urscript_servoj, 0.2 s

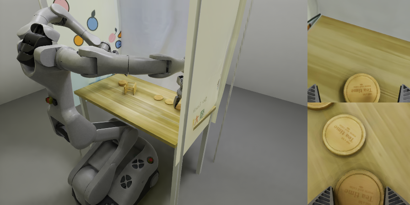R joints -2 -49 -99 -58 36 -30 59, 634 -323 28, 16 26 -95, 87 -50 0, 72. L joints -37 38 149 -113 -157 -16 48, 629 263 108, 55 20 -81, 35 -94 0, 114. Camera -397 -884 766, 67 52 -53, 61 -79 1
servoj([-0.0386, -0.8476, -1.7352, -1.0126, 0.6223, -0.5155, 1.0244]) # right
rq_move(102) # right
servoj([-0.6434, 0.6713, 2.6066, -1.9758, -2.7387, -0.2780, 0.8308]) # left
rq_move(12) # left

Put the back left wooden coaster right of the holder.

servoj([-0.0477, -0.8418, -1.7345, -1.0058, 0.6256, -0.5117, 1.0201]) # right
rq_move(130) # right
rq_move(9) # left
